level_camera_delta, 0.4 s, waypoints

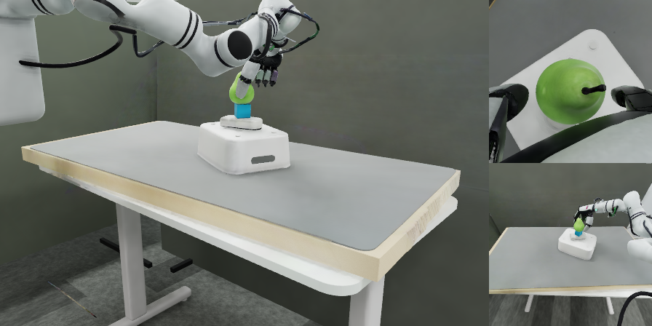R 2 150 1252, -54 84 9, 16 0 99, 85, tips -6 13 155, -5 125 165, -17 65 85, -34 67 76, -52 69 66. Camera 347, 0 28 96, 100 0 0

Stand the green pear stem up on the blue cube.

R535411494500499501505t500500500
